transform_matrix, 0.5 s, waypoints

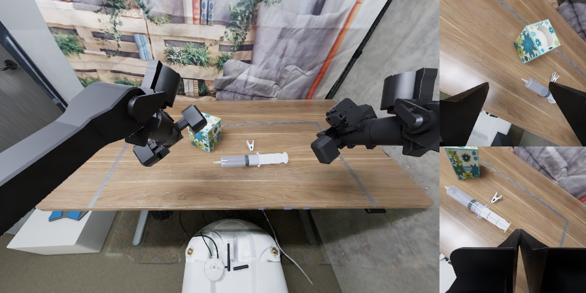R 428 -278 238, 68 21 -70, 52 -81 27, 0. L 412 141 237, 55 -5 -83, 47 -80 36, 86. Camera 95 21 554, 68 1 -73, 0 -100 -1
right matrix: 0.509 0.522 0.684 0.428 0.549 -0.809 0.210 -0.278 0.663 0.269 -0.699 0.238; gripper: 0.000
left matrix: 0.688 0.475 0.548 0.412 0.593 -0.804 -0.048 0.141 0.418 0.358 -0.835 0.237; gripper: 0.086

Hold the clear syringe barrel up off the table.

right matrix: 0.200 0.836 0.511 0.488 0.892 -0.371 0.257 -0.300 0.405 0.405 -0.820 0.172
left matrix: 0.411 0.849 0.332 0.461 0.906 -0.340 -0.253 0.047 -0.102 0.405 -0.909 0.169
